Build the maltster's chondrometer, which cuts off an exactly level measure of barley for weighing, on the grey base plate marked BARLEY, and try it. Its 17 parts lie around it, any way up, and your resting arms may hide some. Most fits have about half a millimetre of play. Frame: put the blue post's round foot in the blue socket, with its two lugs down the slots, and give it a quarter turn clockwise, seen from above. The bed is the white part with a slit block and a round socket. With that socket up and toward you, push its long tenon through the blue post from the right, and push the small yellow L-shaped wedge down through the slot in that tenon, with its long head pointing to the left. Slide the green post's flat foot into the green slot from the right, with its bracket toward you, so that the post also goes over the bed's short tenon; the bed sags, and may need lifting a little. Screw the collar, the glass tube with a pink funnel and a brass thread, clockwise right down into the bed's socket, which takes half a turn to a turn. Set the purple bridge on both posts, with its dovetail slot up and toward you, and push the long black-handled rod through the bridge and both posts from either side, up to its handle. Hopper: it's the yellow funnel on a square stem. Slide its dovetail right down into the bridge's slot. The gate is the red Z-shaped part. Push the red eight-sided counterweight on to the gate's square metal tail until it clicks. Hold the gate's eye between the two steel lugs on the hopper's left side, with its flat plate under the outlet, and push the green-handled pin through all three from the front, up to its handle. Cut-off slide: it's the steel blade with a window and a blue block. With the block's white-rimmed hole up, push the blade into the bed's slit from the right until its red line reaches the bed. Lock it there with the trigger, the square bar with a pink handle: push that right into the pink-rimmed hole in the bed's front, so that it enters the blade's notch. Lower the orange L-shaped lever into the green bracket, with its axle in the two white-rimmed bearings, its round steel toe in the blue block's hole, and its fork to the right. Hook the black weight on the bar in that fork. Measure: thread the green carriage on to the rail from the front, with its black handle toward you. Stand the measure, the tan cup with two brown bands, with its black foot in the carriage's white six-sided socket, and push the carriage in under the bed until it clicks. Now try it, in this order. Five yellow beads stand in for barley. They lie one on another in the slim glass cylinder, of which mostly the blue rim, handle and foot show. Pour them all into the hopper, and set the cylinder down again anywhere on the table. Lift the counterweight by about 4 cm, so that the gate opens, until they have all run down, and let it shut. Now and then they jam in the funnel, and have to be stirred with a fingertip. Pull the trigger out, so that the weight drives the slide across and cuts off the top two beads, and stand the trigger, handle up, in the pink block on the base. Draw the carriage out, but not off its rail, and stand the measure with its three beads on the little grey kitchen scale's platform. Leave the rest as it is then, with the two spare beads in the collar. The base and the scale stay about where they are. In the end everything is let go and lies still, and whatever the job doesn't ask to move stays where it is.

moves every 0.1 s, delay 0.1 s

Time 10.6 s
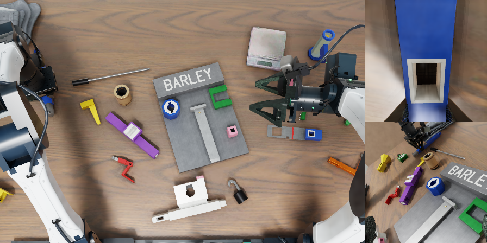C572 R543692327405524519529548583092 L408732342500600497595501530026

L499499501500500500475
hold
hold
hold
hold
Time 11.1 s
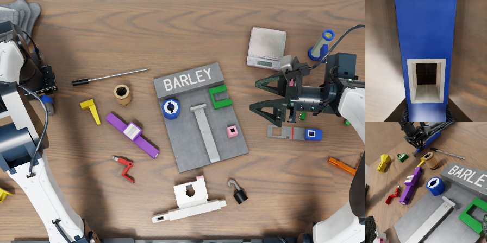C572 R543692327405524519529548583092 L408732343500600497595501530026

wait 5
R487494501502494499500 L502490499501501501490
R474487502504489498500 L504480498502501503490
R467483504507486498500 L505473499503501504490
R466487505508485497500 L511468499506502507490
R466491505507485497500 L516464498509503509490
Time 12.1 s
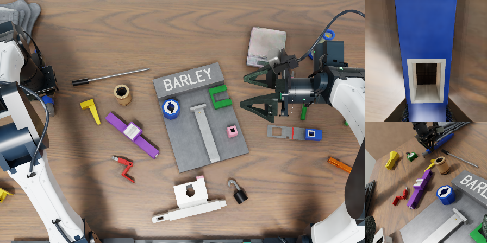C572 R533684327403525507518543588092 L410730342500600497596501529026

R467494505507486497500 L518465497510503511490
R467493505508486497460 L520470494511503512490
R466493505507485497460 L521475491511502514490
R466494506507486497474 L522478488510502514490
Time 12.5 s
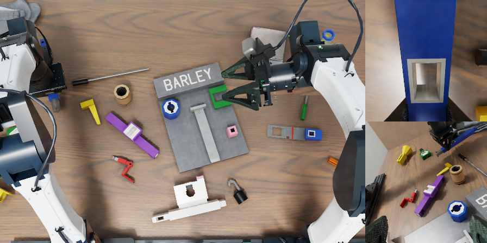C572 R521677327404527493503537593053 L417723342490599509597507525026

R465495506509485498492 L524476487513502514490
R465494504508485498500 L526474487515502515490
R472498505507488499500 L520476486513501513490
R475501505507490499500 L522475486514501513490
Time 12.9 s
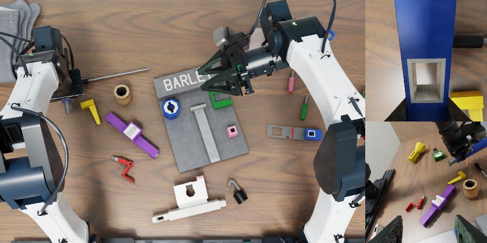C572 R509671327407529479488530595045 L428718340480595523597515521026

R476502505505491499500 L523476485517500514490
R482505504503493499500 L518479486514500511490
R483509503502494499500 L519477485515500510490
R485512503501496498500 L521476485518499511490
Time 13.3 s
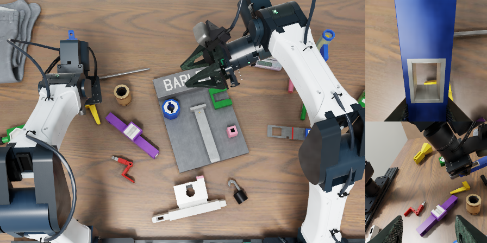C572 R502668327408530474480523595045 L436713338474588539596520519026

R488513504500497498500 L517479484515499510490
R489515502498498498500 L520477485517499508490
R489516503497499498500 L520476485519498508490
R491517503496499498500 L516479484516498507490
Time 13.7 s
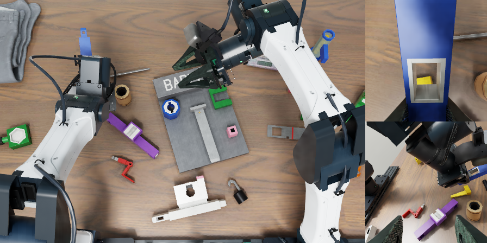C572 R498667327409531472477519595045 L448707335470577556596523518026

R494517502494500497500 L518478484518498505490
R497517503495500497500 L519477484520498504490
R499517504495501498500 L518480484518498504490
R499517504495501498500 L519480484518497502490
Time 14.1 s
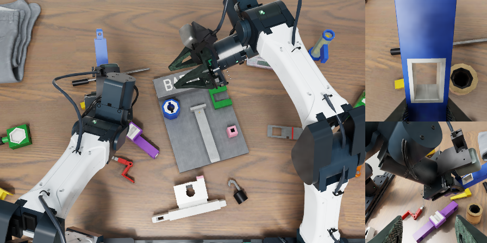C572 R497667327409531472477519595045 L457702332472567569596521518026

R499517503494500498500 L520480484520496501490
R500517501494500497500 L517482484518497501490
R500513501496500498500 L517481485519496499490
R500504500 L519481485520495498490
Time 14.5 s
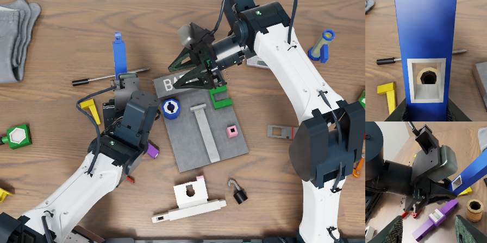C572 R497672328410532471477523595045 L468697329476555580597517518026

L517483485518495498490
L517484486517494496490
L517485487517493495490
L513488489514493496490
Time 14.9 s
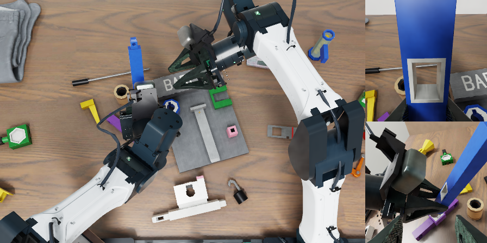C572 R497672328410532471478524595045 L480691327481540590598506518026

L508496490511493498490
L506497492510492498490
L506498492509493498490
L504498493508493498490
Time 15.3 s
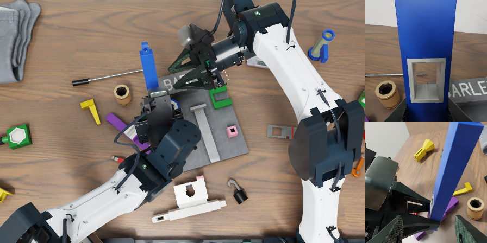C572 R497672328410532471478524595045 L487691325481533592598501520026

L502495496508493498490
L501494497507494498490
L501493498507494498490
L502491498507494498490
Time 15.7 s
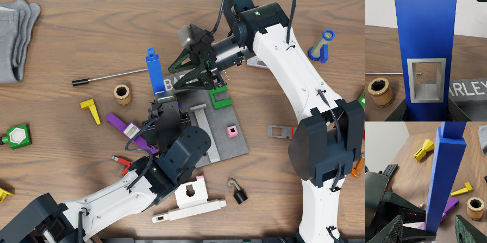C572 R497672328410532471478524595045 L490692325480530593598498522026

L503491499507494498490
L503490500507495497490
L501489500506495497490
L498490499505495498490
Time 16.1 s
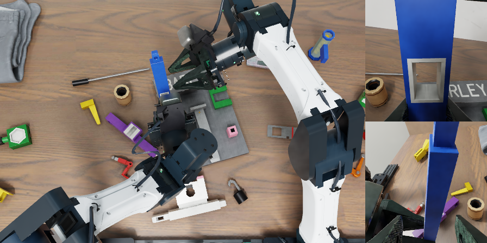C572 R497672328410532471477524594045 L493692325479528594597496523026

L497490499505496498490
L496491498504496499490
L496492498504496500490
L496492498504496500490
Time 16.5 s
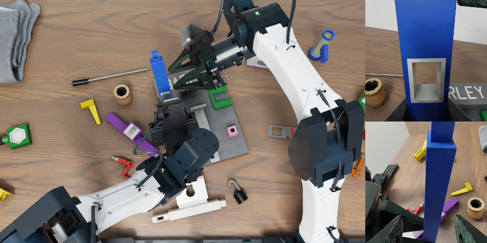C572 R497672328410532471477524594045 L493691325478526594597495524026

L496493499503497500490
L497495499502498499490
L498497500
L499497500
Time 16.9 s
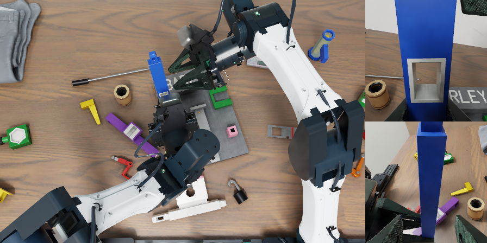C572 R497672328410532471477524594045 L492690325476524594596495526026

L500498500
hold
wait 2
R495503498
R491507496499499501500
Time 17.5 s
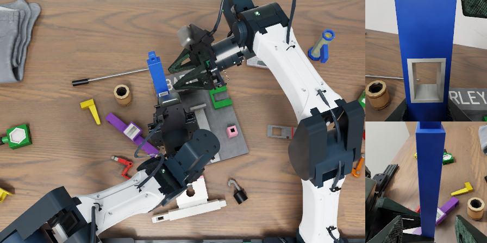C572 R496673327410532470477525594045 L492690325476524594596495526026

R488506495
R487501495
R489498496
R491494496
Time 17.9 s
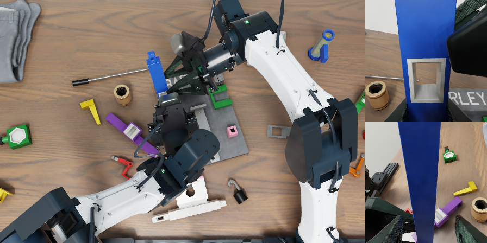C572 R492677326411532468476526594045 L492689325476524594596494526026

R494491497
R494491497501500501500
R493493497
R494493498
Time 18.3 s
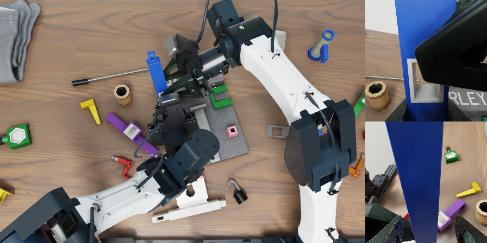C572 R490678325411531468476527593045 L492689325476524594596494526026

R495493498
R496492499
R497491500503500501500
R499491500503500501500
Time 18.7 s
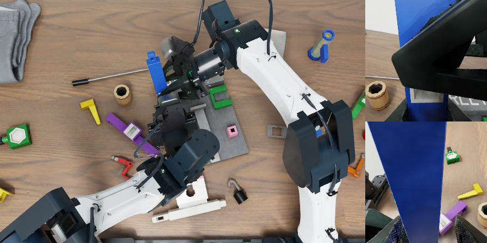C572 R488678324411531467476528593045 L492689325476524594596494526026

R500491501504500501500
R500491501504501501500
R500491501504501501500
R500492501
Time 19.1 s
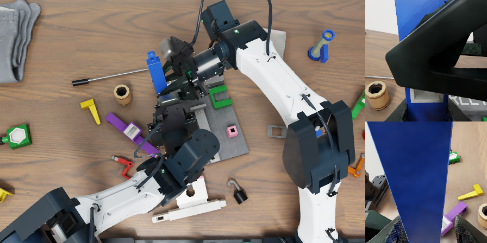C572 R488677324410531468476526593045 L492689325476524594596494526026

R500496500
hold
hold
hold
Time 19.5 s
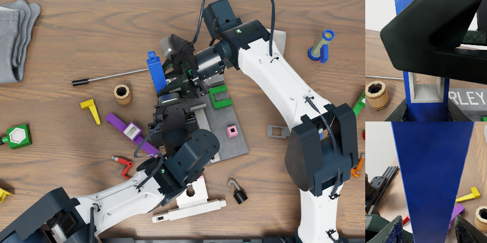C572 R488676324410531469476525594045 L492689325476524594596494526026

hold
hold
hold
hold
R500499500500499500460
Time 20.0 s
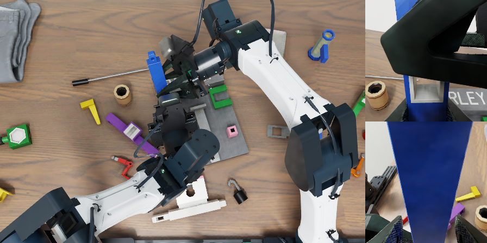C572 R488676324410532469476525594045 L492689325476524594596494526026

R500499500500499500460
R500499501500500501479
R500499501501500501486
R500499501500500501485
